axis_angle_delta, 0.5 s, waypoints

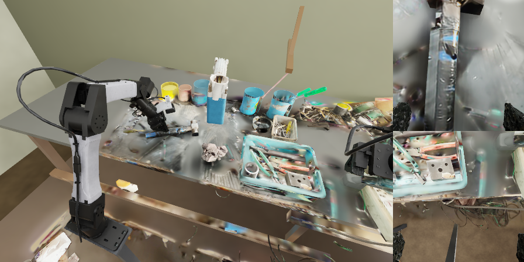R 278 -360 306, 45 0 -89, -2 -100 -1, 94. L 466 300 83, 29 -41 -87, -81 -59 1, 78. Camera -87 -72 666, 67 26 -69, 36 -93 0

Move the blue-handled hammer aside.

left position: 4.9 -3.7 -4.4; rotation: 0.00 0.10 -1.00 3.9; gripper: 7.3
